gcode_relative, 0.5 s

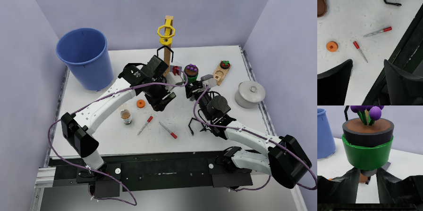R 328 -123 255, 92 37 13, 37 -93 -2, 31. L 238 12 234, 15 -46 -87, -91 -40 5, 59. Camera -158 35 957, 47 -2 -88, -5 -100 0

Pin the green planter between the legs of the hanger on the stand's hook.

T1 G91 G1 X4.1 Y-1.2 Z2.8 A-0.2 B-0.1 C-1.0 S0.0
T2 G91 G1 X6.2 Y13.8 Z-56.4 A8.2 B4.8 C7.9 S41.7
